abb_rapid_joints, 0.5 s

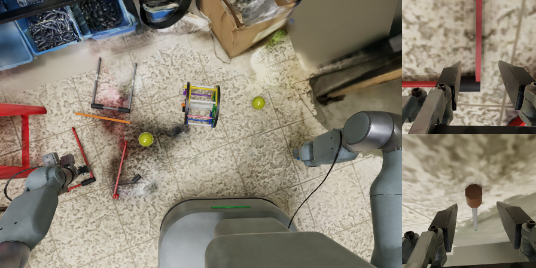R joints 8 77 -152 80 83 -38 15, 267 -515 44, 7 -68 -73, 100 9 0, 45. L joints 62 -11 27 -68 -102 33 1, 178 627 60, 0 0 -100, 37 -93 0, 40. Camera 293 200 1105, 5 -9 -100, -1 -100 9
T_ROB_R: MoveAbsJ [7.8,77.4,-152.2,80.2,83.0,-38.0,14.7], vmax, fine, tool0;
T_ROB_R: g_MoveTo 45.1;
T_ROB_L: MoveAbsJ [62.4,-11.2,27.2,-68.1,-101.9,32.6,0.9], vmax, fine, tool0;
T_ROB_L: g_MoveTo 40.5;

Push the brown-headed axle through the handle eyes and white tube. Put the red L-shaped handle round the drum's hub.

T_ROB_R: MoveAbsJ [3.8,76.3,-153.4,74.5,81.1,-35.6,12.9], vmax, fine, tool0;
T_ROB_R: g_MoveTo 33.8;
T_ROB_L: MoveAbsJ [61.1,-16.4,27.7,-62.0,-98.8,32.8,2.8], vmax, fine, tool0;
T_ROB_L: g_MoveTo 18.7;
